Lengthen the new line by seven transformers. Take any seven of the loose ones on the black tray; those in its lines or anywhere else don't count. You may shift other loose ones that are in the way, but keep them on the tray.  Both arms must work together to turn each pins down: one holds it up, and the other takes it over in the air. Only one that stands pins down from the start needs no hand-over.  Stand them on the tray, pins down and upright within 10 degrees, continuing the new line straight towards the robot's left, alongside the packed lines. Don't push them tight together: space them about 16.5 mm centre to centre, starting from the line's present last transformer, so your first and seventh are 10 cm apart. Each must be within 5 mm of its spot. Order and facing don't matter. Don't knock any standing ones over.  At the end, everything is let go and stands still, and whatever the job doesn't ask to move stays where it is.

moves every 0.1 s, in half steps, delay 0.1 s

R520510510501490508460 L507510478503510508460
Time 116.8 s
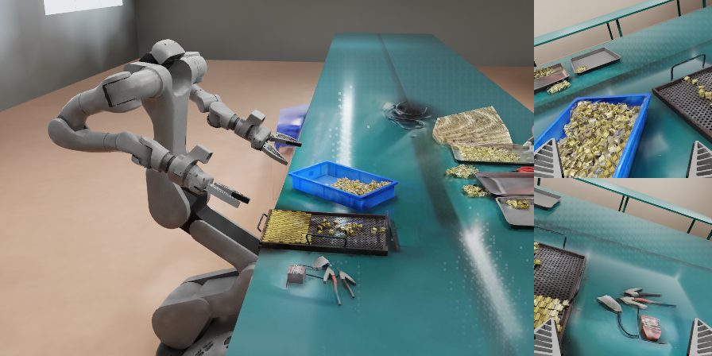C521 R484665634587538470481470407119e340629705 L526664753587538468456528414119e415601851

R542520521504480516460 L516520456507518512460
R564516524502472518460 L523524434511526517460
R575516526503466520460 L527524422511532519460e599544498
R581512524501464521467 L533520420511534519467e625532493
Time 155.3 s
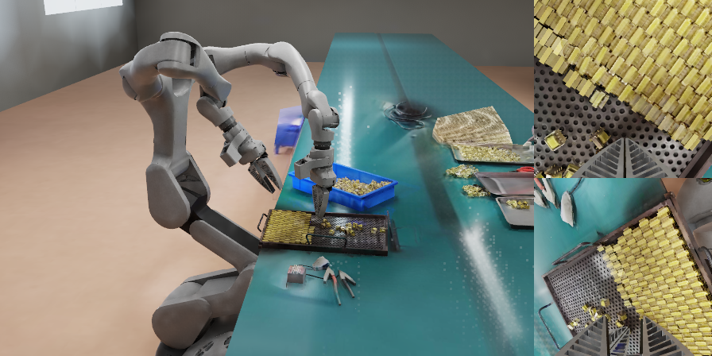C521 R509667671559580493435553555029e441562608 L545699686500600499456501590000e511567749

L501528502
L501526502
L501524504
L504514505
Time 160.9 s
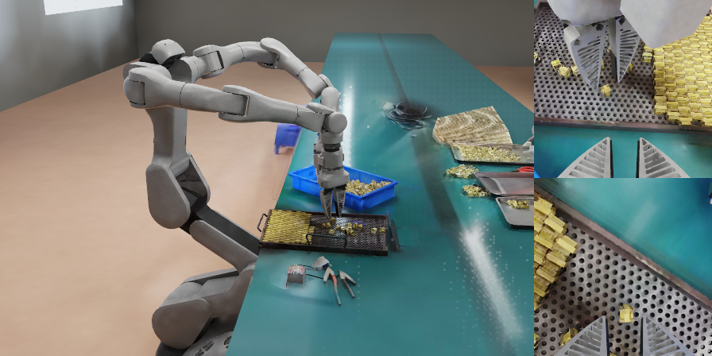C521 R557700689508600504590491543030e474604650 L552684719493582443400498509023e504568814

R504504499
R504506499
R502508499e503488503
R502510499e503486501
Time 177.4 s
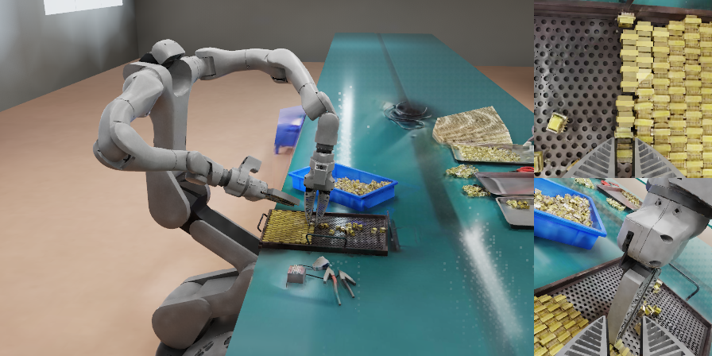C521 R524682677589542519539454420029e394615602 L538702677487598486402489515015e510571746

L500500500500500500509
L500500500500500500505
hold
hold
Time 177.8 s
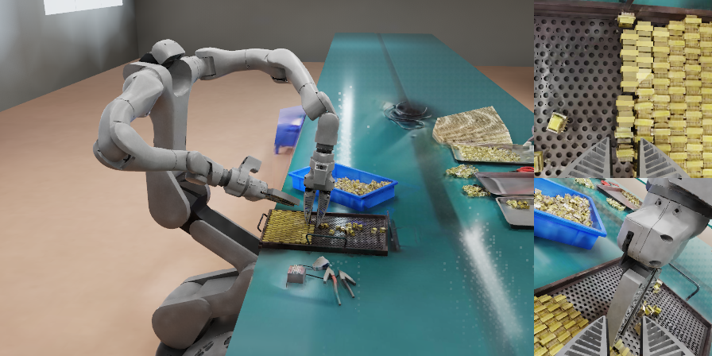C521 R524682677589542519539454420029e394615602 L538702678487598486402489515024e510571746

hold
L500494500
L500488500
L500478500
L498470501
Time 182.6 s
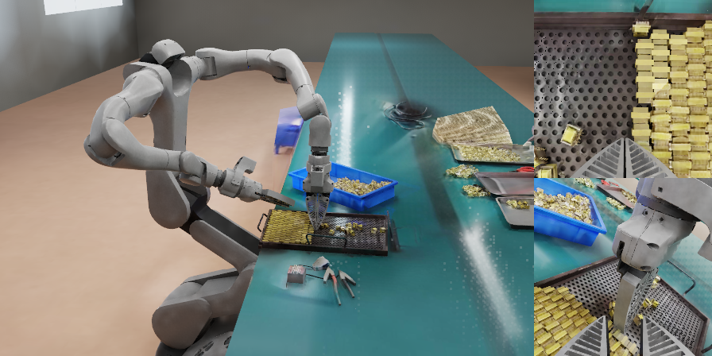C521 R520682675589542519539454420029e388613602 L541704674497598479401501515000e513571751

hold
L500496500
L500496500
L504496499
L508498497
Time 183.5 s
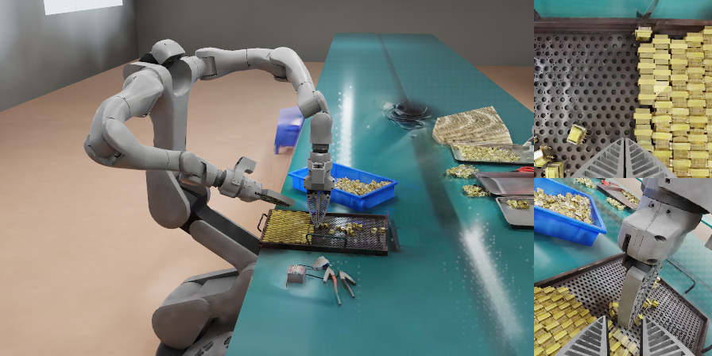C521 R520682675589542519539454420029e388613602 L542701674497598479401500514000e512570751

L500472500
L501482502
L500492500
hold
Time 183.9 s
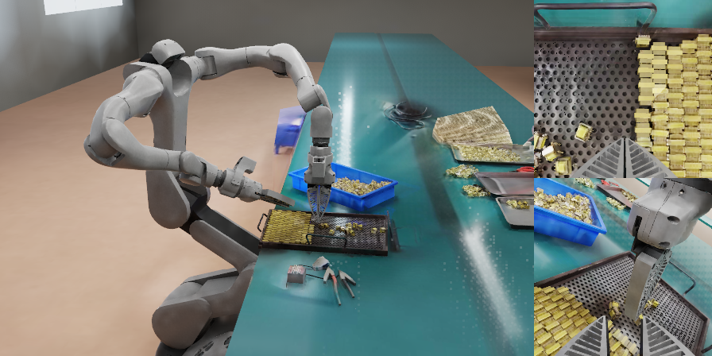C521 R520682675589542519539454420029e388613602 L542696674498598479401501515000e512567752

Le504508505
Le504508505
L501506508
L499504504
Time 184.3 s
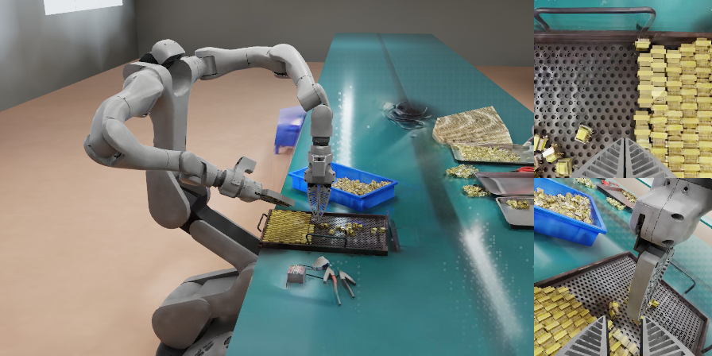C521 R520682675589542519539454420029e388613602 L542696674497598479401500514000e512567753

hold
hold
hold
hold
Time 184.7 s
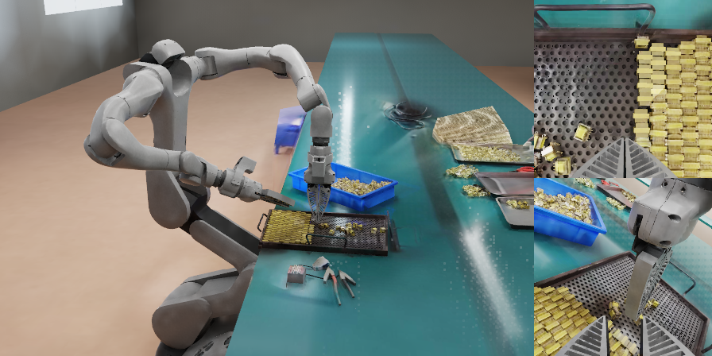C521 R520682675589542519539454420029e388612602 L542696674497598479401500514000e512567753

hold
R508502499492490503500 L500500500500500500523
R515504499483480506500 L502500499500500500523
R531500487470470506500 L502500499500500500517
R538502486463462509500
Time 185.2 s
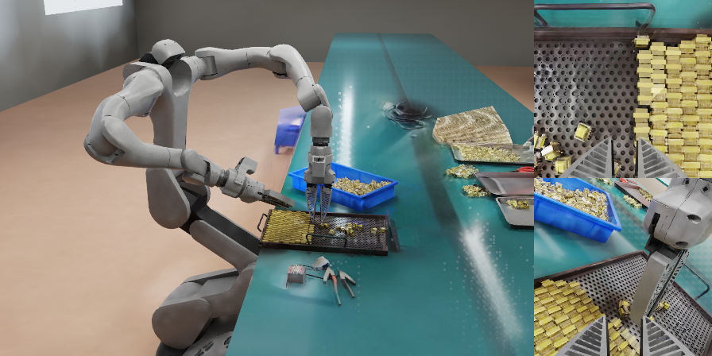C521 R520684677584547526550451428029e390611601 L542696674498598479401501515022e513567755

R545502484457456509500 L503482526488500502500
R550500486453450511500 L506464553475500502500
R557502486450444514500 L515442584463498503500
R559500487448440515500 L520430603456496501500
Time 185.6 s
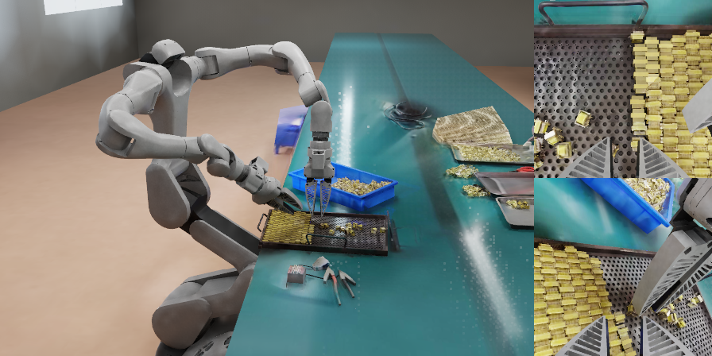C521 R527689674564568536577441475029e405608600 L542691683495594466401501516023e513566776

R563496492448438515500 L523430600458496500500
R565494498447436513500 L519432589460496502500e440528681
R565494502447434513500e655486542 L513456553475496501500e456526609
R557500505446436515500e655484563 L504486528488496502500
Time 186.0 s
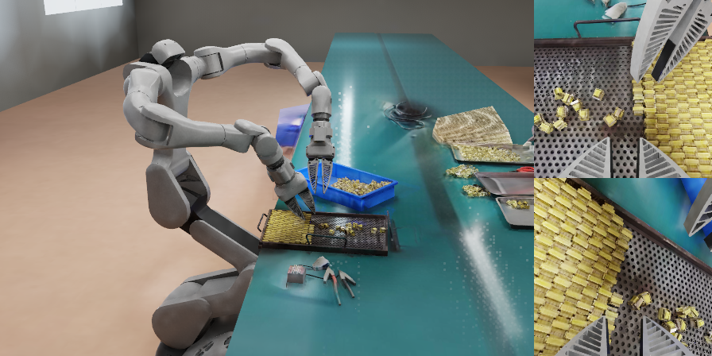C521 R536691671538588529582454533029e431605604 L546679700497582443401505513023e508567807

R552502509450440516500 L498496507
R550500510454440514500
R550498508458446513500
R545498507462452512500
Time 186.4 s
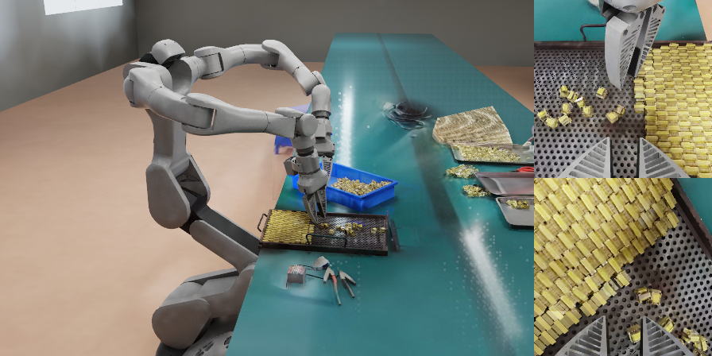C521 R544694670520597511567478571029e455602617 L546678701496581442401504513023e506569812

R537502508469462509500e576466592
R531508508475468507500e558468583
R527502511487482500500
R518506515497494499500
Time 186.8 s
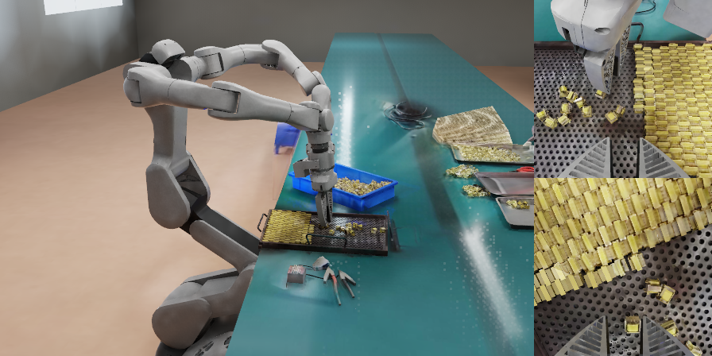C521 R549697669512599495547499588029e469597633 L545679701496581442401504513023e506569812

R510512503
R503514503e505488507
R501508504e503484503
R511488507
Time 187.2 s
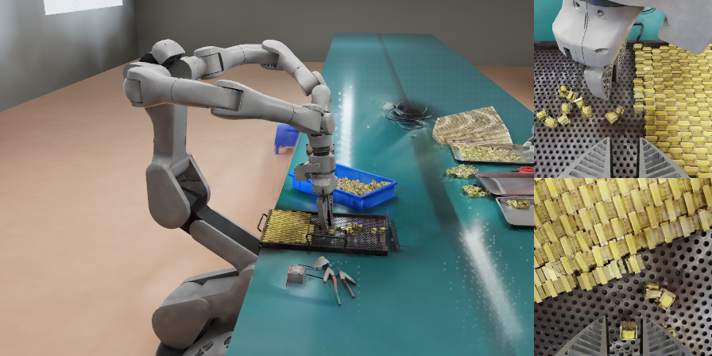C521 R550700670512599494546500589029e470597636 L545679701496581442401504513023e506569812

R508490505
R506494504
R506494504
R506494504
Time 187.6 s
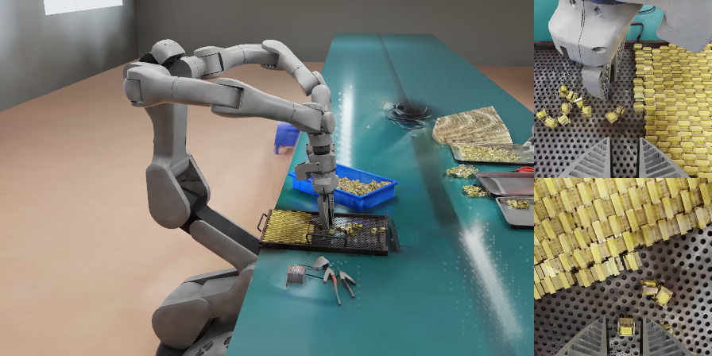C521 R550699670512599494546500589029e471596636 L545679701496581442401504513023e506569812

R503496503
hold
hold
hold
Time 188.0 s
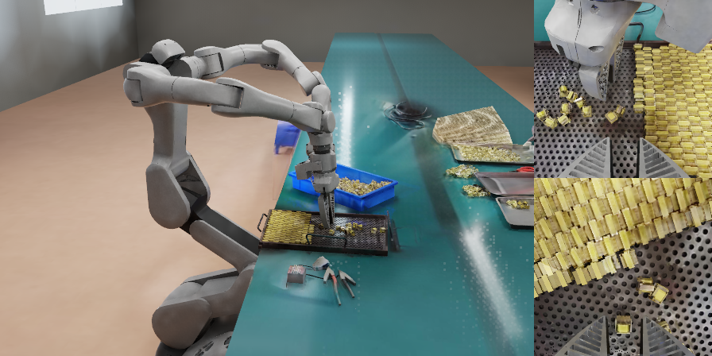C521 R551699671513599494546499589029e471596636 L545679701496581442401504513023e506569812

hold
R500508500
R499516498
R499524496500502500500
R499530496
R499526496e501498504
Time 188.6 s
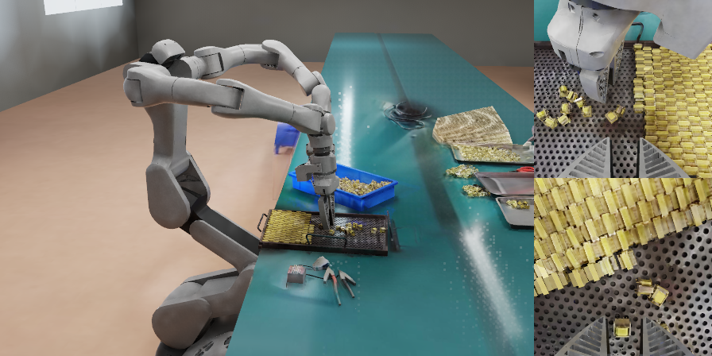C521 R551701671513599495547499588029e471597636 L545679701496581442401504513023e506569812

R499520496e503494503
R507504502
R504502501
hold
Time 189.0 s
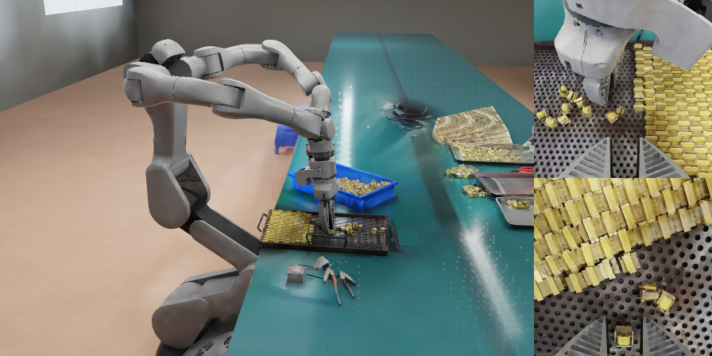C521 R551704670513599494547499588029e471597637 L545679701496581442401504513023e506569812

R499504498
R499504498500500500480
R498504501500500500480
R498504501500500500493
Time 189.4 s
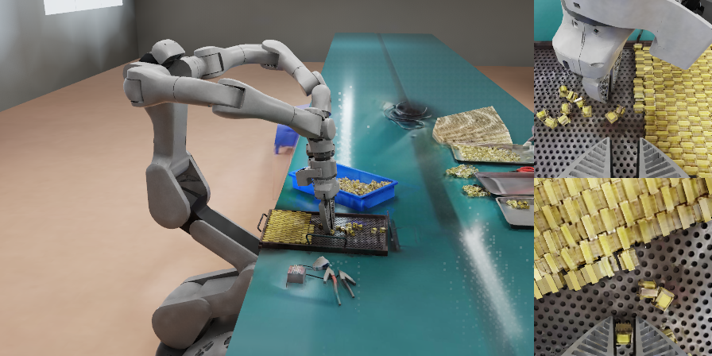C521 R552704670513599494547499588015e471597637 L545679701496581442401504513023e506569812

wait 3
R499502498500500500505
hold
R497490499
R497478499
R500458500501488491500
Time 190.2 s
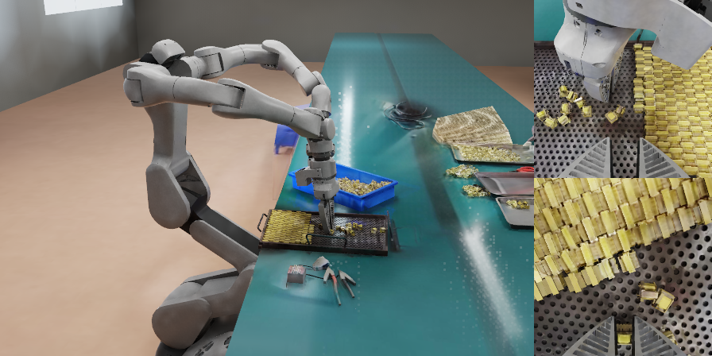C521 R551704670513599494547499588014e470595636 L545679701496581442401504513023e506569812

R505440502502478482500e475436443
R505444496502464471500e455434423
R508450497504454464500
R500460500507448459500
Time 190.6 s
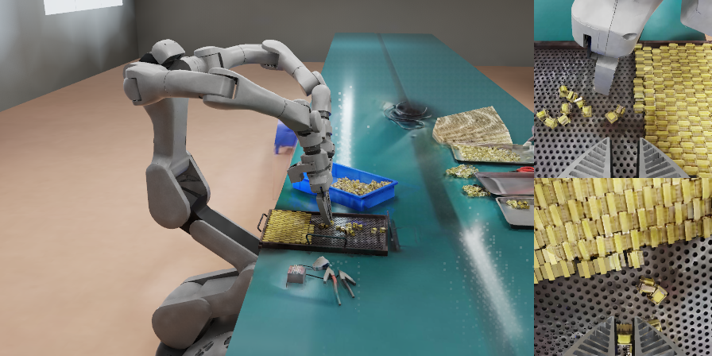C521 R551696671528596500526492596014e464587625 L545679701496581442401504513023e506569812

R500464500508442457500
R494460502509438454500 L502494493500506500500
R494456500508436452500 L505490483499510498500
R496456501509440454500e389534440 L515464448493528492500
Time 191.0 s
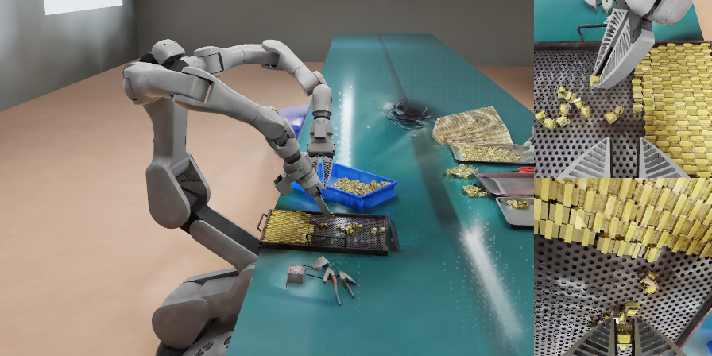C521 R551690672552583522478488597014e447585608 L546678700495581442401504515023e507568811

R497468499507464472500e426530465 L512468455494524494500
R490474497509462471500 L517460441493532492500
R498462505509444459500 L520452431491542493500
R492470495508442457500 L523444417488544490500
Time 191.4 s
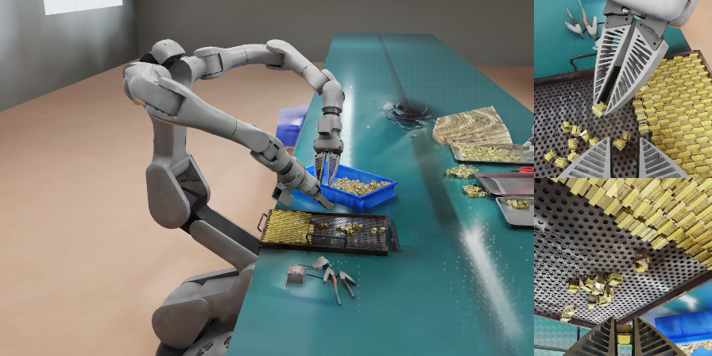C521 R550683674559566547441495581014e431591600 L549670690486579440407510535023e511568802

R496472495507450461500 L511476447494526494500
R494478496507456466500 L499500473499510498500
R499482498504466475500 L495514485
R503486501502476482500 L493518481e504518494
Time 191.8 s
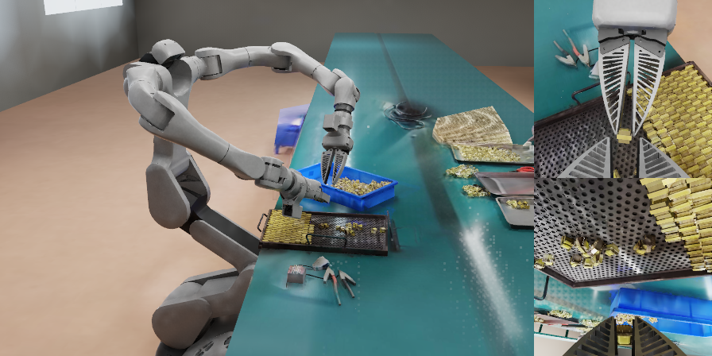C521 R548677673551547572416511553014e427599600 L551667681479577440414514549023e515569790

R503492503500488489500 L494516483e503518497
R503496503501496496500e501514504 L492520490
R505494502 L495510493
L499504496
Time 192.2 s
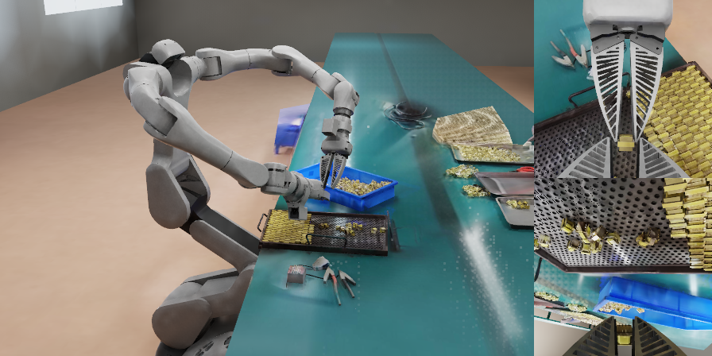C521 R549676674549544575414515548014e429602601 L550669679478577440414515550023e515571789

hold
R503496497
R503496497
R504496499
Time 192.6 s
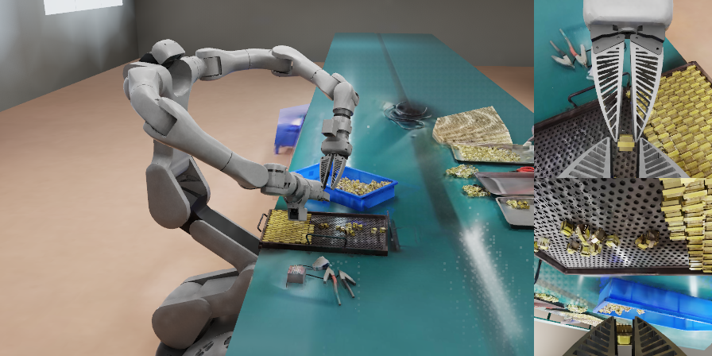C521 R549676674549545575414515548014e428602601 L550669679479577440414515549023e515572789

hold
hold
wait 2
L499504498501500497500
L498510494505500496500
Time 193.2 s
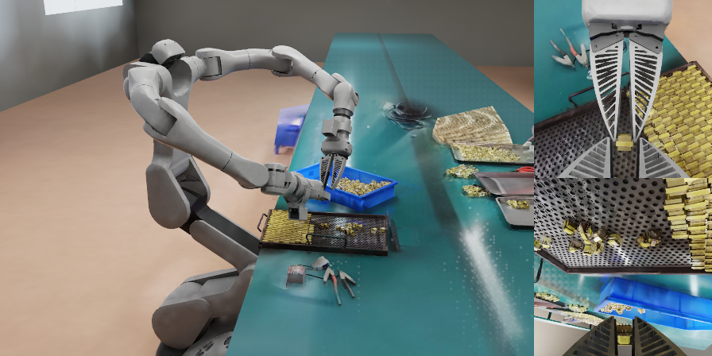C521 R549676674550545575414515548014e428602601 L550670678479577440414515549023e516572789

L495514491
L494514489503500497500
L495516491
L495514493
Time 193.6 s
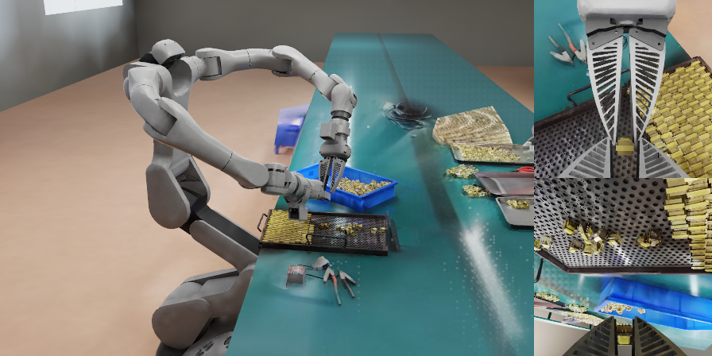C521 R549676674550545575414515548014e428602601 L549672677481579442415516549023e516571787

L499510496
L501506502
hold
hold
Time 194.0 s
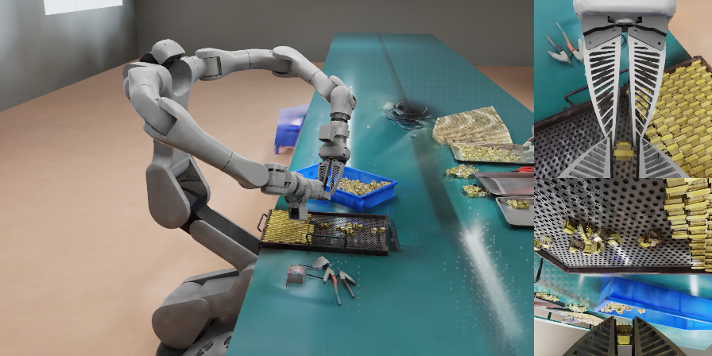C521 R549676674550545575414515548014e428602601 L549673676481579442415516550023e516572786

L501502502500500500486
L501500502500500500486
L501500502500500500495
L501500502500500500495
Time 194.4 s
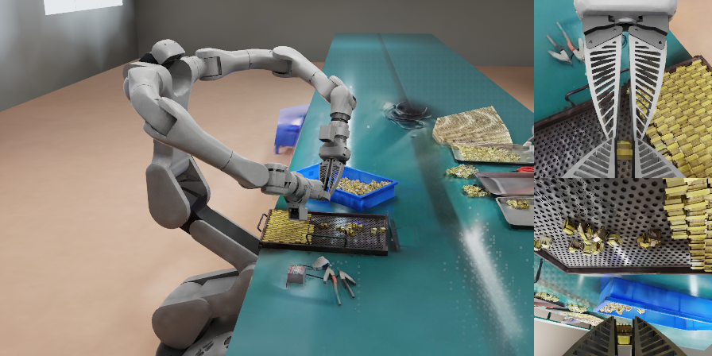C521 R549676674549545575414515548014e428602601 L549673676481579442415516550015e516572786

R500500500500500500517 L501500502500500500495
R500500500500500500517 L500500500500500500504
R500500500500500500511
hold
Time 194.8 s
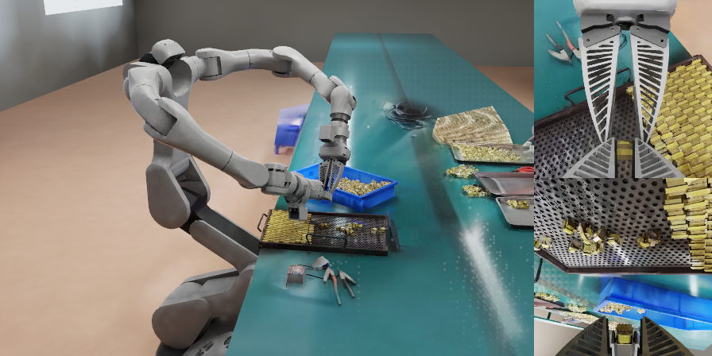C521 R549676674549545575414515548029e428602601 L549674676481579442415516550015e516572787

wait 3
R496496495 L501498502
R494494489 L501496502
R488488483 L500494506503500501500
R484484478 L502490510504498501500
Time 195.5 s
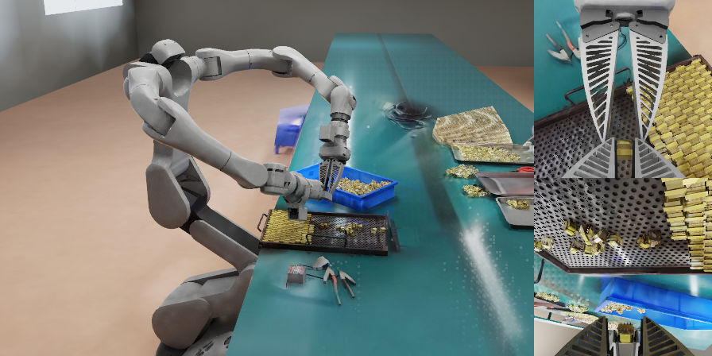C521 R548675672550545575414515548029e426601600 L549673677480580443415515550015e516571786

R473494472500514511500 L493518515524484502500
R465504468497530522500 L479546518542474504500
R463508467496548531500 L464570513555468506500
R462512471495558538500 L459586510563464505500
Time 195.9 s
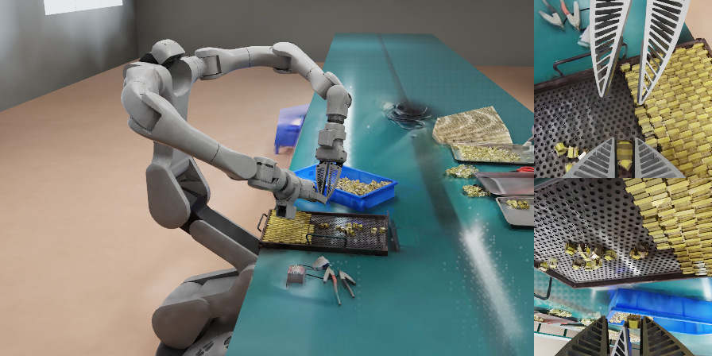C521 R542676666557553563424505565029e418596598 L546682681486592462407501537015e515568775

R454518474495560544500 L459588510559466504500e485526340
R451520477495560544500 L460582506553470504500e468548339
R455520482493550539500 L470560505532482506500
R463514486493542532500 L482530496513494502500
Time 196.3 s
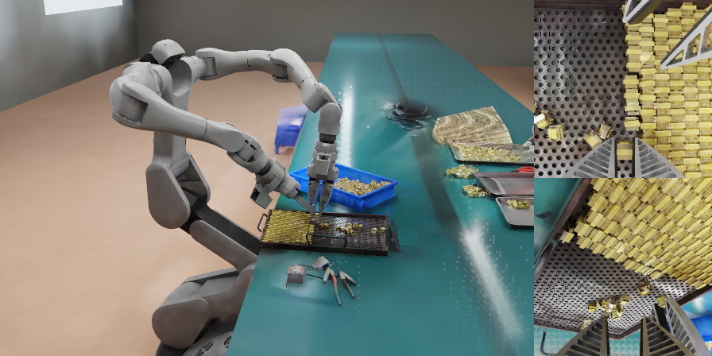C521 R534681661559571538456489589029e412591596 L541695683488599491402490517015e513571752

R481504494496522518500 L496512501
R495498504 L498504501
R503496501
R503496501
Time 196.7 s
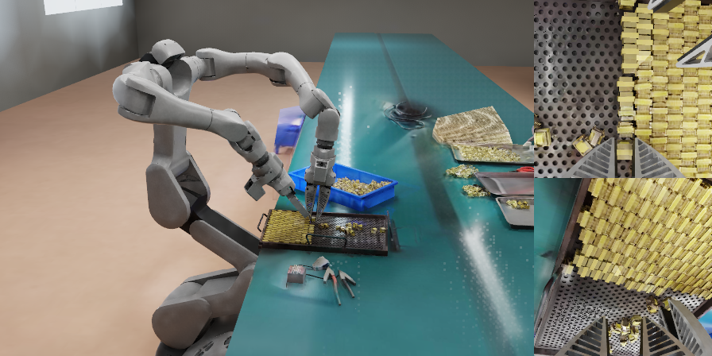C521 R531683659555579528470487594029e415588597 L539698682488599495402489515015e511573746

L501502504
Re496508499 L501502504
Re496508499
R489510500
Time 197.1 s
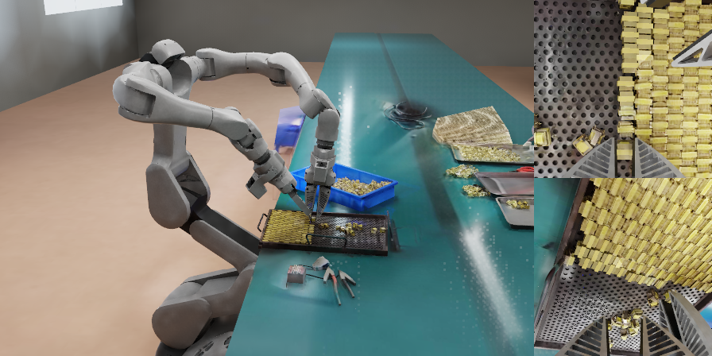C521 R532681659556578528470487595029e416589597 L539698682488599495402489515015e511573746

R494506500
hold
hold
hold
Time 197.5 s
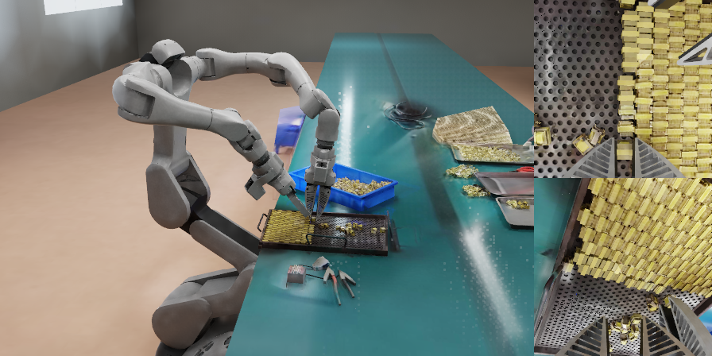C521 R531682659555579528470487595029e415589597 L539698682488599495402489515015e511573746

hold
hold
hold
L500504500
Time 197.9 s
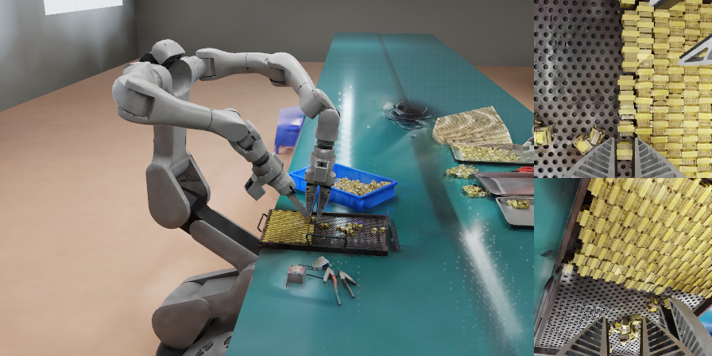C521 R531682659555579528470487595029e415589597 L539698682488599495402489514015e511573746

L498508501
L498510501
L500512500502500499500
L497512499
L494512496
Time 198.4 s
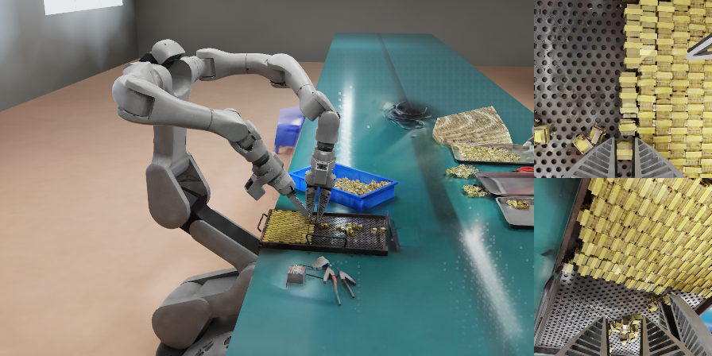C521 R531682659555579528470487595029e415589597 L539700683488599496402489514015e511574745

L496508495
L496506495
L496502495
L496500495
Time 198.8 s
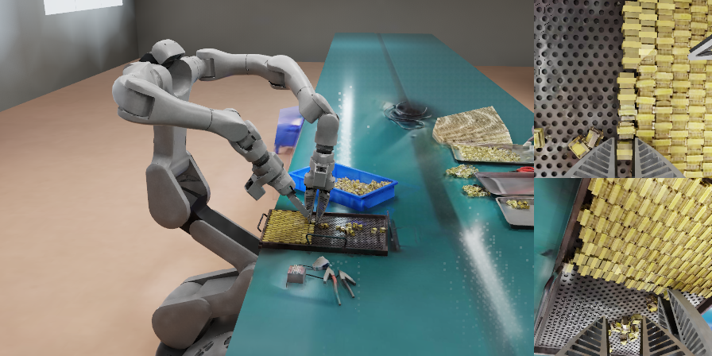C521 R531682659555579528470487595029e415589597 L539702683488599496402489514015e510576744

L496498495
L496498495
L496498495
L497500497
hold
